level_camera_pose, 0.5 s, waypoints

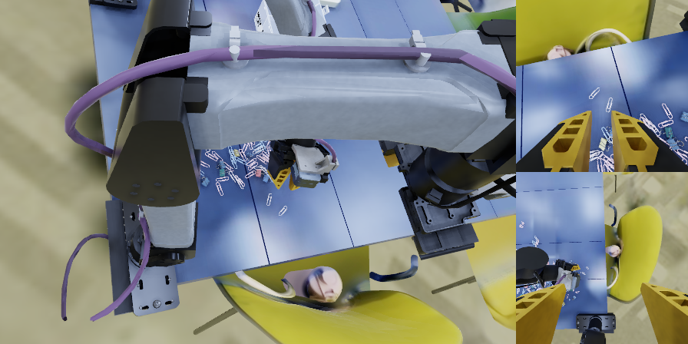R 338 322 166, 44 89 12, 23 2 -97, 93. L 293 573 281, 4 78 -62, -100 2 -4, 21. Camera 626, 34 84 43, 93 -38 0
R584580291544589512523502403093 L573643320504578438400502496021

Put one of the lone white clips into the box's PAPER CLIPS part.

L570650318498578437400498501020
